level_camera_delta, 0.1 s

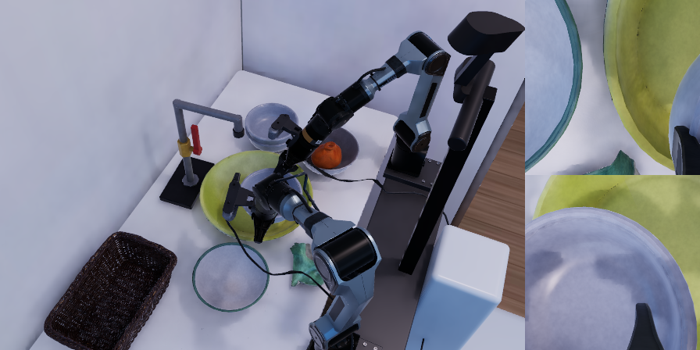R 52 1024 850, -52 85 -6, 41 31 85, 42. L 1 1041 711, -8 94 34, 23 -32 92, 6. Camera 1186, 0 78 63, 100 0 0

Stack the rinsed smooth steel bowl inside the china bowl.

R503503501501500498501 L499498503502500500494
